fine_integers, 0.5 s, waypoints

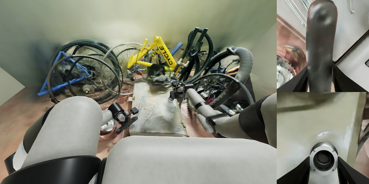R 609 -244 316, 45 9 -89, 15 -99 -2, 39. L 337 146 316, 13 -16 -98, -76 -65 0, 34. Base. Camera 66 64 935, 69 1 -72, 3 -100 0
60908,-24412,31562,-29891,-2214,-7278,3853,33715,14570,31643,27594,-12721,2862,3438,0,0,0

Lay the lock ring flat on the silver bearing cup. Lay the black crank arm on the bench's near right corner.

60954,-24404,31549,-29905,-2270,-7318,5589,34629,8445,31735,27304,-13480,2863,0,0,0,-5
